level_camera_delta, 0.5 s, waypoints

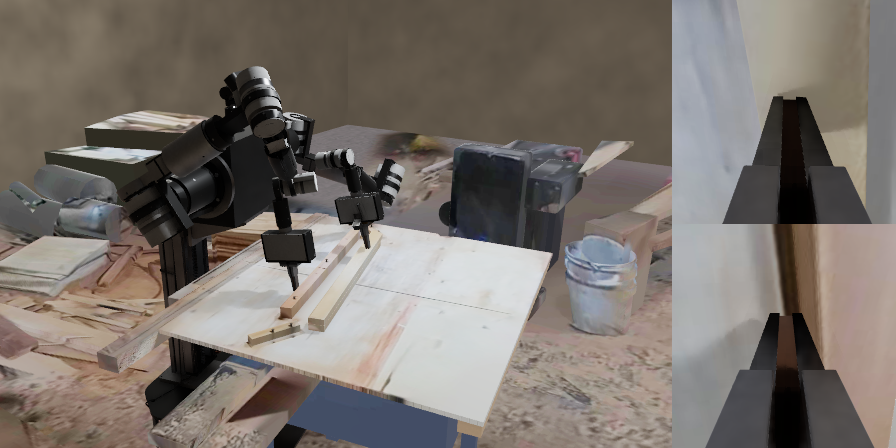R -115 780 1621, 15 99 -8, 89 -17 -42, 0. L 102 760 1890, 22 97 -11, -88 25 41, 0. Camera 809, 0 34 94, 100 0 0

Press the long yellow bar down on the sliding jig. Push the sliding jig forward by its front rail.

R519500491500500500500 L517501492500500500500
